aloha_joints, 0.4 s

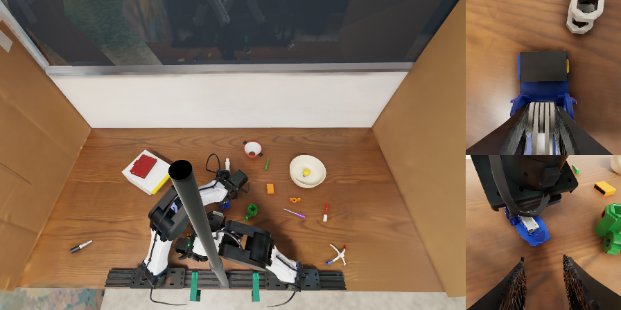R joints 76 121 66 -46 62 100, 224 24 60, 84 -30 -46, -31 -95 5, 38. L joints -42 119 75 -32 -24 -48, 357 19 27, 43 16 -89, 18 -98 -9, 20. Camera -91 -44 1017, 55 2 -83, 1 -100 -1
[-0.740, 2.079, 1.307, -0.563, -0.413, -0.842, 0.20, 1.327, 2.109, 1.158, -0.806, 1.087, 1.743, 0.38]

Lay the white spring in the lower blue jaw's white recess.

[-0.738, 2.083, 1.303, -0.550, -0.413, -0.849, 0.00, 1.327, 2.109, 1.158, -0.806, 1.087, 1.743, 0.38]
